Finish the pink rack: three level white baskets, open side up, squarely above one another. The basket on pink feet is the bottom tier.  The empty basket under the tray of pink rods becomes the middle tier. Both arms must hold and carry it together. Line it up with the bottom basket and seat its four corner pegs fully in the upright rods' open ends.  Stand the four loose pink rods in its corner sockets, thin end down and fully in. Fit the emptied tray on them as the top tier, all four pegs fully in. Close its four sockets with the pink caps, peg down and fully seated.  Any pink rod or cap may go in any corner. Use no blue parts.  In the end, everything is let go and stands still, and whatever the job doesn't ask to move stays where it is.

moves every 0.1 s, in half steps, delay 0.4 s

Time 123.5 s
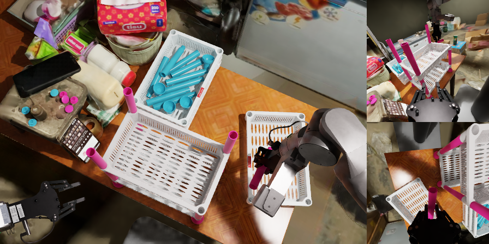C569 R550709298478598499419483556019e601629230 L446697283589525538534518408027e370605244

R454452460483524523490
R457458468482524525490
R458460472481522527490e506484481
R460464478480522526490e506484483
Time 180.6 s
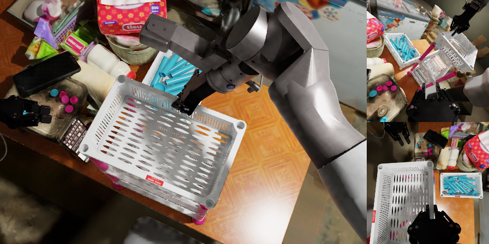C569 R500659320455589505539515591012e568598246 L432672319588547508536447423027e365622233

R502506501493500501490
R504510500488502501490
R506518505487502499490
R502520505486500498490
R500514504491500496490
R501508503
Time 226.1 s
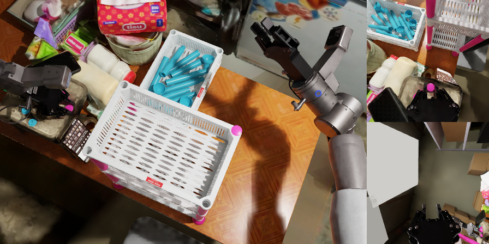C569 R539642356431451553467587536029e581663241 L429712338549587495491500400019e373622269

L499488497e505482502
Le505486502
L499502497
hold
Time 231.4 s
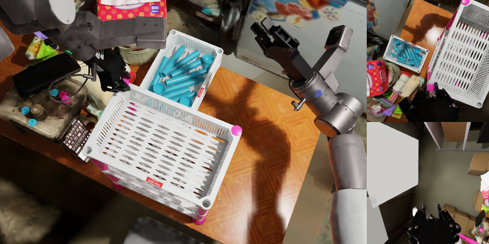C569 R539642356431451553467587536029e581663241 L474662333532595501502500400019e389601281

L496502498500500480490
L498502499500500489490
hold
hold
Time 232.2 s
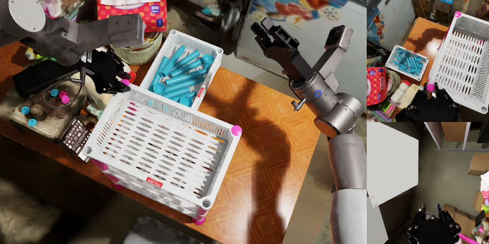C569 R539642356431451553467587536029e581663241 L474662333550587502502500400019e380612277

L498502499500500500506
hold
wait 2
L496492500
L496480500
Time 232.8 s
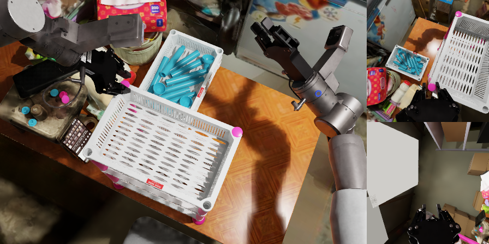C569 R539642356431451553467587536029e581663241 L474662333550587502502501400027e380612277

L490476509
L486476518
L487480520
L494486513
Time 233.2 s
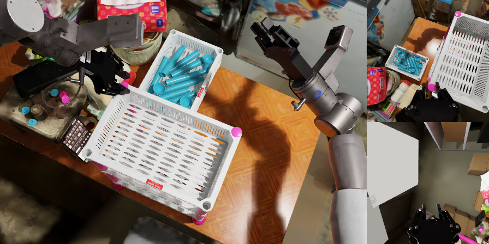C569 R539642356431451553467587536029e581663241 L473662332550587501502500400027e380612277

L498492505
L499496502
L501496503
L501496503
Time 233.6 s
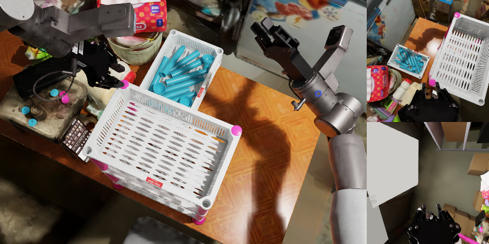C569 R539642356431451553467587536029e581663241 L471658334550587501502500400027e380611277

L502496501
L502496501
L502496501
L502496501
L502496501
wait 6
L496504505e500500500
L484514511503500503500e497500497
L469530521508498508500e494502493
L452544529510498511500e490504489
L440556532510498513500e487506485
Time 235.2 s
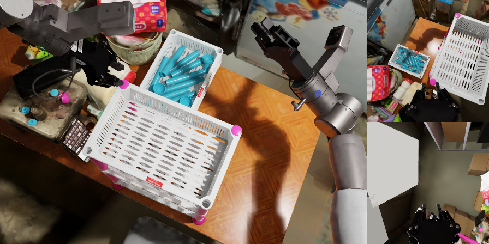C569 R539642356431451553467587536029e581663241 L471658335550587501502500400027e380611277

L428564534511498516500e486508483
L420572532512500518500e484510482
L418578527511502520500e485512480
L419582519509504519500e485514480
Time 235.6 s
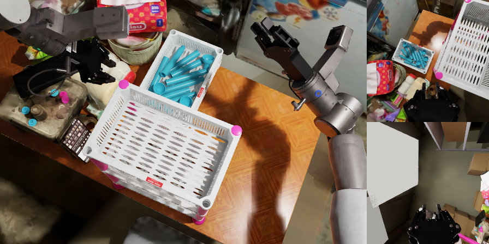C569 R539642356431451553467587536029e581663241 L464664340544589507503507400027e379611275

L422584509507506518500e483516479
L427584502508508517500e485518480
L434580495504512515500e486520483
L444576488502512514500e489520486
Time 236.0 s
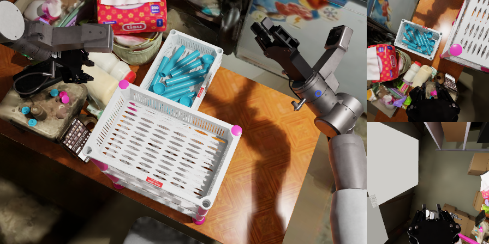C569 R539642356431451553467587536029e581663241 L448678347532593515500516401027e376613272

L454572486501512512500e490518489
L464564482500512509500e491516490
L473552481499510508500e494514493
L483540484498510505500e495512496
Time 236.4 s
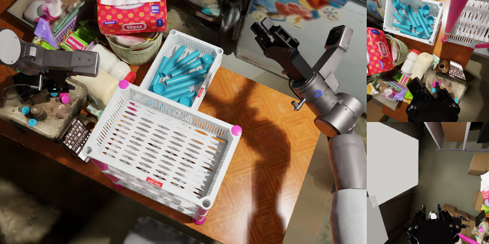C569 R539642356431451553467587536029e581663241 L434693348521596519491521403027e374616268

L493526490499506502500e496508498
L498514495e498504499
L500506496
L502504496
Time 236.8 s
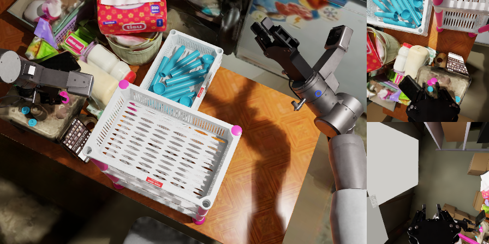C569 R539642356431451553467587536029e581663241 L427704346516597518482521404027e372618266

hold
hold
hold
hold
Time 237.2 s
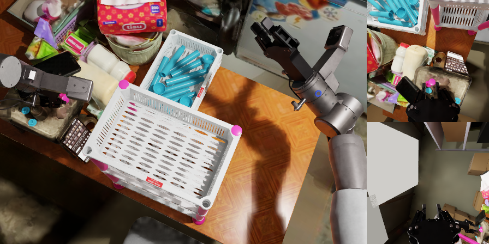C569 R539642356431451553467587536029e581663241 L426706345516597518481521404027e372619266

L501512498
L500522500
L500526500497502501500
L500526500
L503514499
L500512500
L500514500
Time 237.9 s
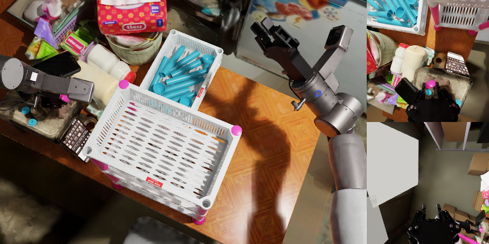C569 R539642356431451553467587536029e581663241 L426709345516597518480521404027e372620266

L501512498
L499508497
L498504499
L498504499
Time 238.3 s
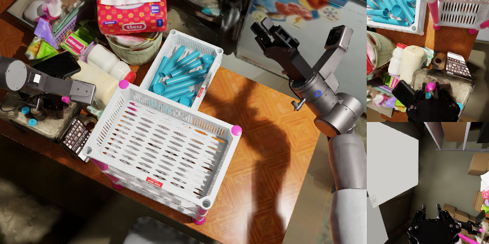C569 R539642356431451553467587536029e581663241 L426712345516597517480521404027e372623267

hold
hold
L498502499500500500473
L498502499500500500473
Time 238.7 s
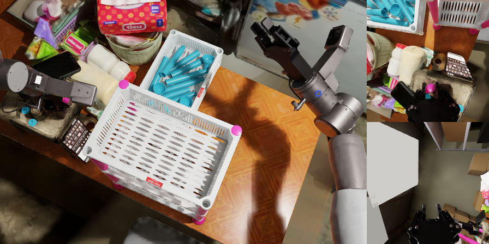C569 R539642356431451553467587536029e581663241 L426713345516597517480520404027e372624267

L498502499500500500481
L498502499500500500480
L499502497500500500480
L499490497
L499478497
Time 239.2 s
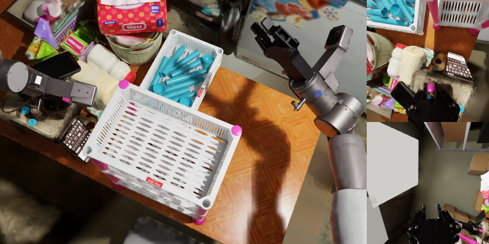C569 R539642356431451553467587536029e581663241 L426713345516597518480521404020e372624267

L500468500
L499464502
L501470503
L500484504
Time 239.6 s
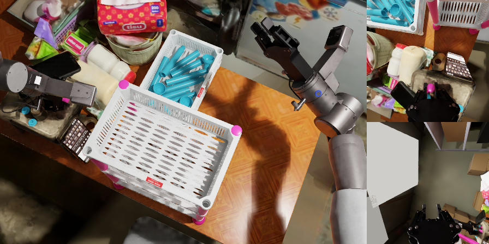C569 R539642356431451553467587536029e581663241 L426712345516597517480520404020e372623267

L501494503
hold
hold
hold
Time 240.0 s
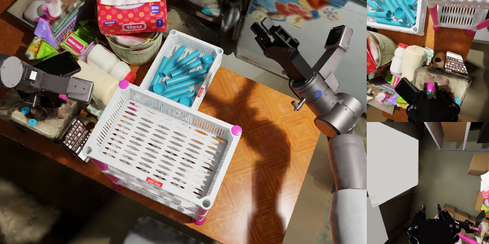C569 R539642356431451553467587536029e581663241 L426707345516597517479520404020e372620266

L504492495499500497490e499496497
L519476482495498491490e499488493
L535456465489498484490e498478484
L549436449486500478490e497470472
L557420436484500471490e494466460
L562406425484498467490e491466448
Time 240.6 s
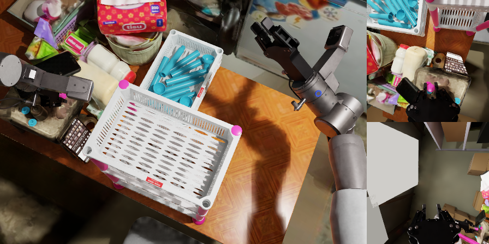C569 R539642356431451553467587536029e581663241 L427705344518597517480520404020e372619266

L562396416484498462490e491470437
L561390413483498460490e489476432
L556390418483498460490e490486430
L549396423487498461490e490494434
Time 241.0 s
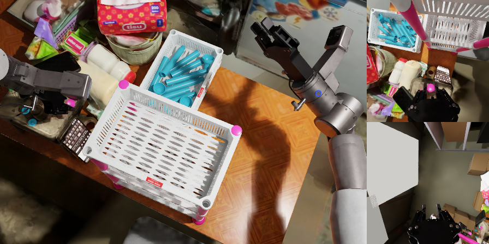C569 R539642356431451553467587536029e581663241 L438692332536593506484512402020e371614260

L540410435489498465490e492500439
L528430451493500473490e495504452
L516458470497500483490e497504472
L506482487499500493490e498502486
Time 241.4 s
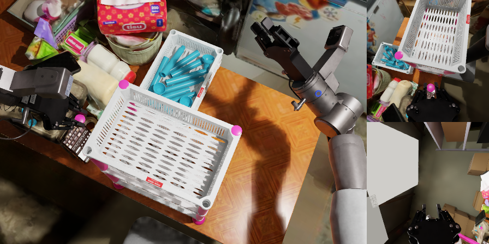C569 R539642356431451553467587536029e581663241 L452670314561579494488502401020e369610248

L502496496
hold
hold
hold
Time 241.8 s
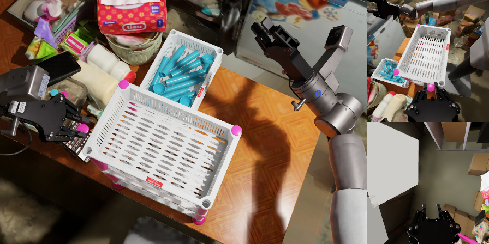C569 R539642356431451553467587536029e581663241 L457658306573567491488500401020e368610239

L500504489e498506490
L505510465e493522471
L511516446e490538458
L512512453e492536464
L508504477e496520481
L502500496
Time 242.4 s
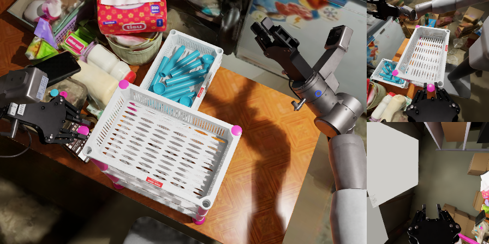C569 R539642356431451553467587536029e581663241 L457658304574567491488499401020e368611238

hold
hold
hold
L498506499
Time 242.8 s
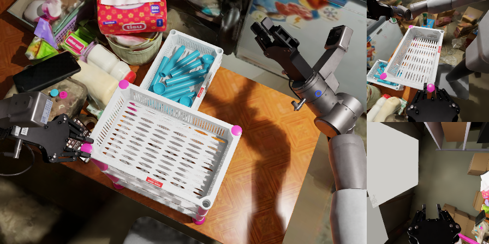C569 R539642356431451553467587536029e581663241 L459660297574567491488500401020e366616233

L498510499
L498510499
L500506500
L501506498e495518502
L503504497500500496490e495522498
L508500497499500487490
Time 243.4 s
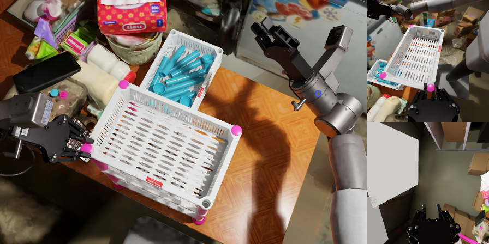C569 R539642356431451553467587536029e581663241 L459661297574567491488500401020e366617233

L503500499498500479490
L498502499497500477490
L495504502496498479490
L495504502496498481490
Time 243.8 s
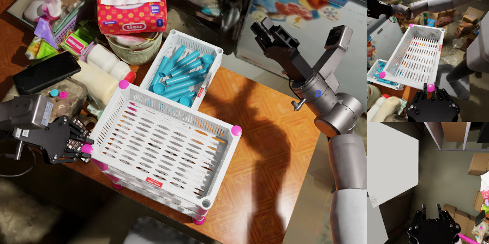C569 R539642356431451553467587536029e581663241 L459662297575565491488500401020e366619232

L496502500497498488490
hold
Le497508501
Le499508502
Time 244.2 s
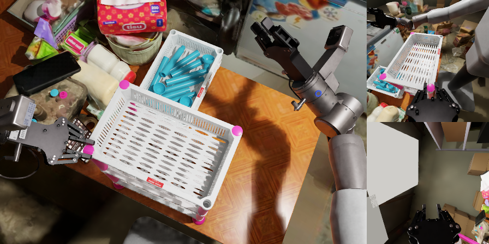C569 R539642356431451553467587536029e581663241 L459662297584553490488501401020e366620230

hold
hold
hold
L500502500499502502514
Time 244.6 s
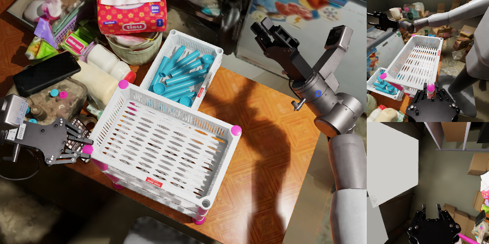C569 R539642356431451553467587536029e581663241 L459662297586550490489500401020e366621229

L500502500499502502507
L500502500500500500506
hold
hold
hold
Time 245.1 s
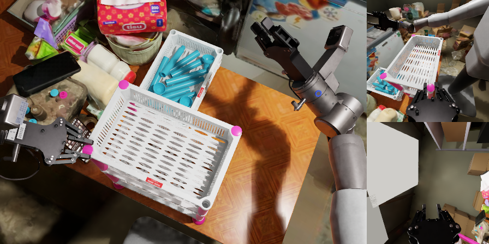C569 R539642356431451553467587536029e581663241 L459662297586550490488500401024e366621229

L495492502
L493482501
L489476510
L486474518
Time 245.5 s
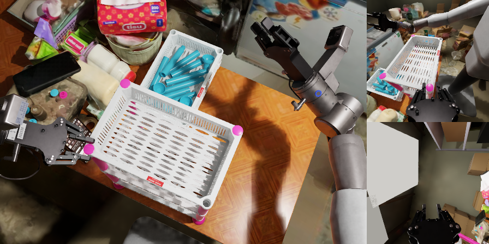C569 R539642356431451553467587536029e581663241 L459662297586549490488500401027e366621229

L487478518
L496486509
L501492503
L502494501
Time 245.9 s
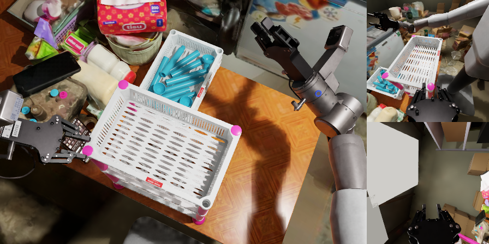C569 R539642356431451553467587536029e581663241 L457659298586550489488499401027e366621229

L502494501
L502494501
L503494499
L503494499
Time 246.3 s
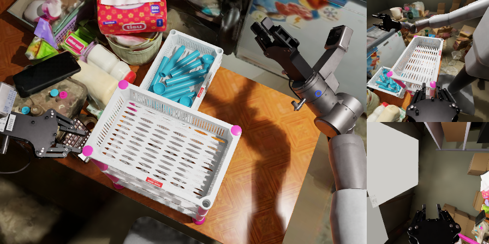C569 R539642356431451553467587536029e581663241 L455658299586550490489499401027e366621230

L502496501
L502496501
L502496501
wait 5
L499502502e500498500
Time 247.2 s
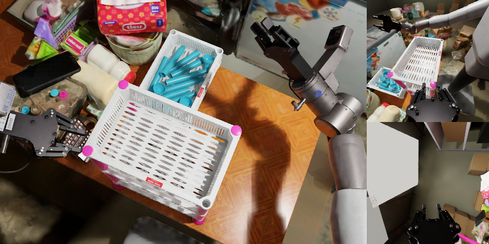C569 R539642356431451553467587536029e581663241 L456657299586550490488500401027e366621230

L493506506502500505500e500492504
L485514515504500511500e503484508
L477522523504498515500e505474513
L471530531504498519500e505468518
L464534537505500524500e508462526
L460536541506500527500e510458531
L455540546507502529500e513456534
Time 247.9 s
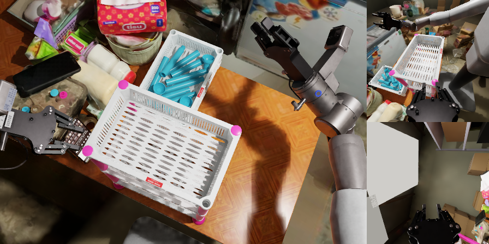C569 R539642356431451553467587536029e581663241 L454659301584554491489501401027e366619232

L454542549508504530500e516456542
L455542552508506532500e518458548
L455542552508508532500e520460553
L459542554508512532500e522466558
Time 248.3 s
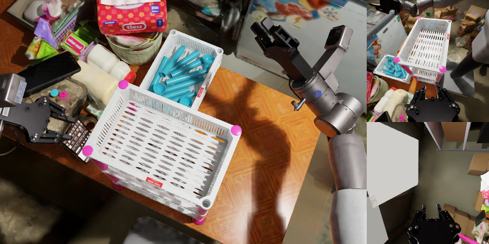C569 R539642356431451553467587536029e581663241 L446665309574567494488504401027e368612237

L460544555508514532500e524472563
L467546555507514529500e525478566
L472548553506514527500e527486567
L475550550505516524500e527494567
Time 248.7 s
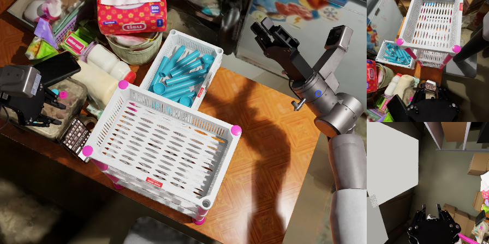C569 R539642356431451553467587536029e581663241 L437673320557582496482507402027e371604246

L479552547504516521500e527502567
L481554546502516521500e526508564
L484556541501516518500e525514562
L486556536500514515500e523520556
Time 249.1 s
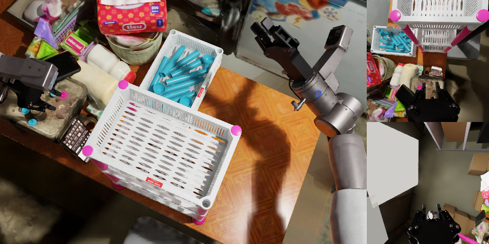C569 R539642356431451553467587536029e581663241 L431681331539592496471508405027e376601258

L488556532499512513500e519524550
L490554528498512510500e517526545
L488552521498510510500e516524538
L488548517499508508500e513524530
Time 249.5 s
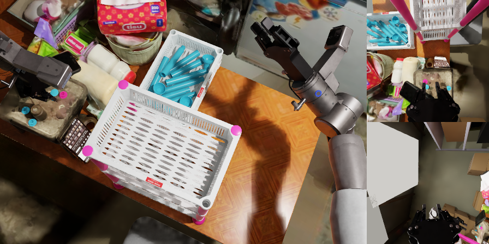C569 R539642356431451553467587536029e581663241 L427691340526596494459506409027e381602270

L490542513499508506500e509522524
L490536509498506505500e507518518
L493526506e505514513
L495516502e503508508
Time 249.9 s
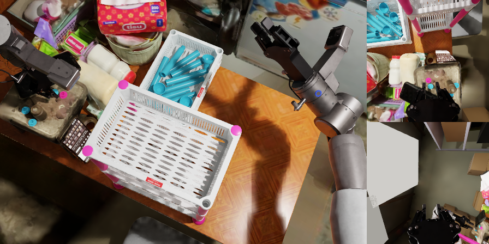C569 R539642356431451553467587536029e581663241 L425700346518598492452502412027e384607279

L498508499e501502503
L498504499
hold
hold
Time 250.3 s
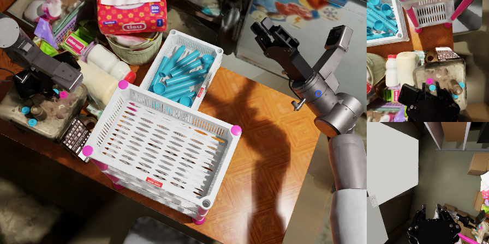C569 R539642356431451553467587536029e581663241 L423706348515598491450500414027e385610282

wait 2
L500512500501502503500
L502522501
L505524498
L504520500
L502512501
L502510501e496516500
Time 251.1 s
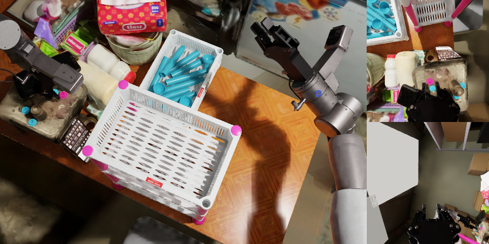C569 R539642356431451553467587536029e581663241 L423708348515599491449500414027e386610283

L502512501e493518501
L503510499
L500506500
hold
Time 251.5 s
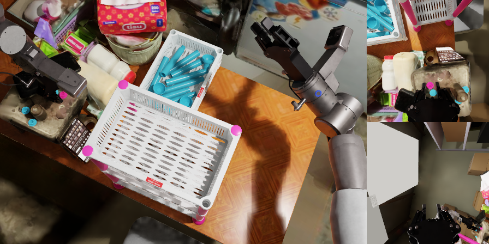C569 R539642356431451553467587536029e581663241 L424712348514599491449500414027e386611284

hold
hold
hold
L500500500500500500473
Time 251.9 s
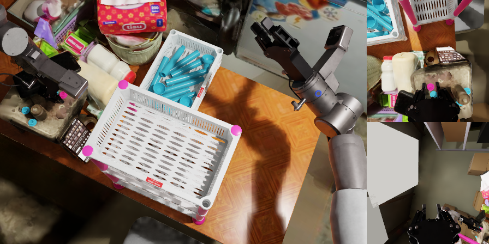C569 R539642356431451553467587536029e581663241 L424713348514599491449500414027e386613284

L500500500500500500473
L500500500500500500483
L500500500500500500488
L500500500500500500488
L500500500500500500488
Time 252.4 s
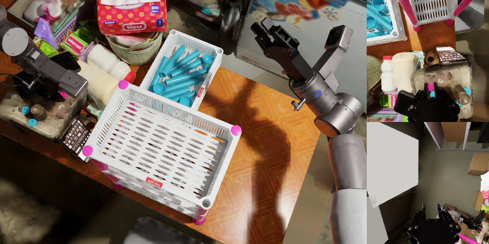C569 R539642356431451553467587536029e581663241 L424713348514599491449500414014e386613284

L500488500
L500476500
L502468501
L502468501
L500476500
L501488498
